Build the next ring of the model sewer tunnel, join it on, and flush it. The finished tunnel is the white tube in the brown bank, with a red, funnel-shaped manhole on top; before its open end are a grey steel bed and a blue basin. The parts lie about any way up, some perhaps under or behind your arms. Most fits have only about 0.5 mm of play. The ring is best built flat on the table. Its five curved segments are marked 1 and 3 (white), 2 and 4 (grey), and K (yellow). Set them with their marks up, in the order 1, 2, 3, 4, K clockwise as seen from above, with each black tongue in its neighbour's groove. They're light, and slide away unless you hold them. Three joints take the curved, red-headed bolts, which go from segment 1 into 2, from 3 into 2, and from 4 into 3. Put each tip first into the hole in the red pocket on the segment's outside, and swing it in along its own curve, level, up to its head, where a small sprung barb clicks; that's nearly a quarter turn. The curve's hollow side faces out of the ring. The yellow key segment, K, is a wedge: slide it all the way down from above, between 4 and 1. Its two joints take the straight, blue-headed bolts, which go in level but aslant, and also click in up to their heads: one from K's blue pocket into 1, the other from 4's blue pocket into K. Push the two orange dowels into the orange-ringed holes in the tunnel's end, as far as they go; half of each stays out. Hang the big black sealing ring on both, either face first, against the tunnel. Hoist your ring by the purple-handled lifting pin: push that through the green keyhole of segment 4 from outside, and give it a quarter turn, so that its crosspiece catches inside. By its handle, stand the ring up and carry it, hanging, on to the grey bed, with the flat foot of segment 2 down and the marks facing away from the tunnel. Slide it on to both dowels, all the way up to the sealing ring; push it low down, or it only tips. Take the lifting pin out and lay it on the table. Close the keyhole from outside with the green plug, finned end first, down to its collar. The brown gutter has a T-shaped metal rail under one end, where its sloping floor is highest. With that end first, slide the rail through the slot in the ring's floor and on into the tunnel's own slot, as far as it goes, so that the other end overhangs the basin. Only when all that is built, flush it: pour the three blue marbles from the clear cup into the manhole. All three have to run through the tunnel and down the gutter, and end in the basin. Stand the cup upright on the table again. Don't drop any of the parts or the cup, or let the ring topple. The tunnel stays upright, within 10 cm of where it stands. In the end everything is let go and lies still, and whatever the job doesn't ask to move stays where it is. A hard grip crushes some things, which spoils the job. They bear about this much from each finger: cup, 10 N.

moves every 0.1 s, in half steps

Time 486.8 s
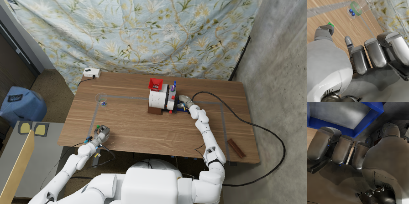C557 R547826455457590510485504401038e587762325 L403817395448525582586511550030e379739262

R488500503
R488498503
R486498503
R488498501
R488498501
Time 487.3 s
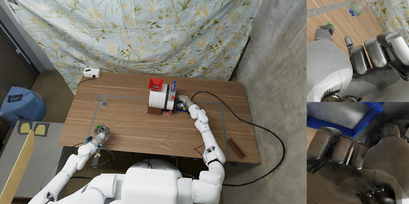C557 R547826455457590510485503401038e587762325 L403817395448525582586511550030e379739262

R490498501
R490498501
R490498501
R490498501
R492500500
R494500500
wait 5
R498500498
R500500498
R504498500
R518492497
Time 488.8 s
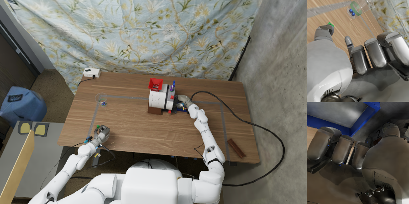C557 R545826455457590509486504401038e587762325 L403817395448525582586511550030e379739262

R532488494
R536472496497500488500
R534460498495502478500
R518434503496500470500
R508422506496500464500
